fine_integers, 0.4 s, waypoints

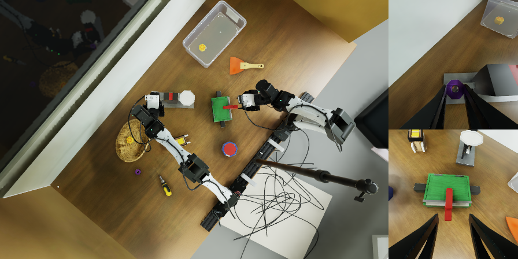R 271 -151 104, 53 50 -68, 73 -68 7, 50. L 606 104 93, 45 -61 -65, -80 -60 1, 28. Camera 314 157 1424, 4 -5 -100, -77 -64 0
27052,-15143,10352,-24273,-11058,-11004,4950,60641,10366,9327,22875,-11427,10439,2752

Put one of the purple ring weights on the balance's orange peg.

27042,-15117,10362,-24251,-11057,-11007,4968,61486,9892,9436,22865,-11434,10800,0
